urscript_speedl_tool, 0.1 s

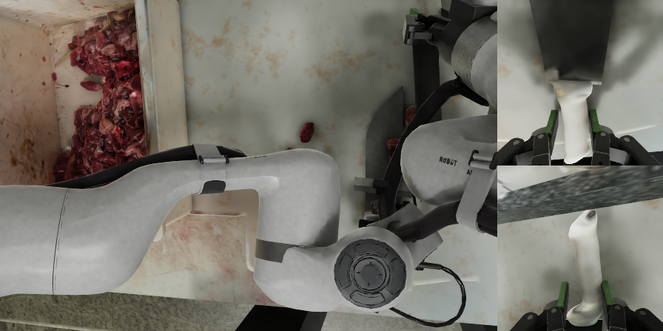R 55 789 174, -34 82 45, 93 35 6, 42. L -16 819 -199, 0 98 -17, 100 -1 -6, 41. Camera 841, -28 96 -7, 96 28 0

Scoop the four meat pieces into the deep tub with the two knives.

speedl(in_tool([-0.025, 0.095, 0.043, -0.58, -0.10, -0.12]), a=5) # right
rq_move(248) # right
speedl(in_tool([0.003, -0.012, -0.012, 0.00, 0.00, 0.00]), a=5) # left
rq_move(253) # left
